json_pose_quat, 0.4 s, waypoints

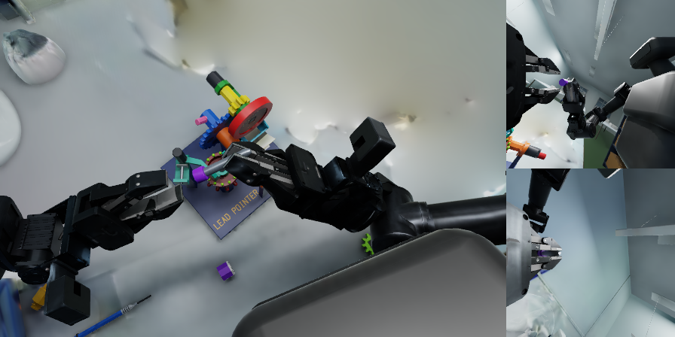R 305 9 397, 43 70 56, 87 -16 -47, 12. L 309 110 368, 0 -96 30, -49 -26 -83, 30. Camera 164 42 907, 23 -9 -97, -36 -93 0
{"right": {"position": [0.305, 0.009, 0.397], "rotation": [0.640, -0.458, -0.097, -0.609], "gripper": 0.012}, "left": {"position": [0.309, 0.110, 0.368], "rotation": [0.205, 0.151, -0.574, 0.778], "gripper": 0.030}}

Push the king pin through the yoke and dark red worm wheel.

{"right": {"rotation": [0.640, -0.458, -0.098, -0.609], "gripper": 0.000}, "left": {"position": [0.308, 0.101, 0.370], "rotation": [0.211, 0.155, -0.573, 0.777], "gripper": 0.031}}
